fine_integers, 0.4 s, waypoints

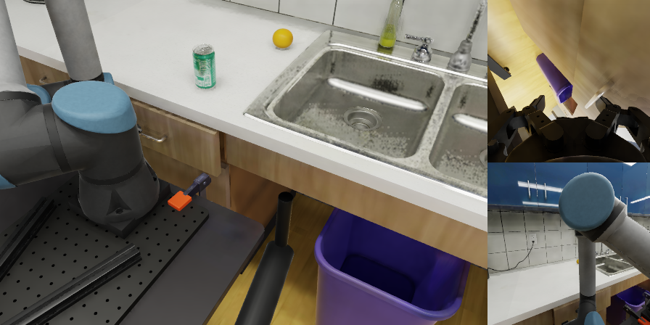R 238 218 -140, 40 -76 -51, 79 1 61, 85. Camera -345 -482 586, 63 37 -68, 51 -86 0
23832,21811,-14019,17028,12451,-1762,8500

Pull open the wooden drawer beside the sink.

21082,22024,-13890,17051,12366,-2364,8490
